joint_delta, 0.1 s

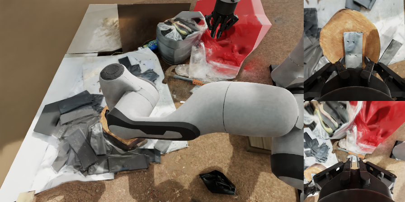R joints 17 -19 -10 -142 -4 123 45, 430 -258 283, 0 0 -100, -99 -17 0, 16. L joints -6 60 -13 -60 13 118 23, 754 124 78, 0 1 -100, -100 -5 0, 68. Camera 589 463 806, 9 -54 -83, -99 -16 0

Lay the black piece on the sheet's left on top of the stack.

R500500500500500500500501 L504472495487496483501500
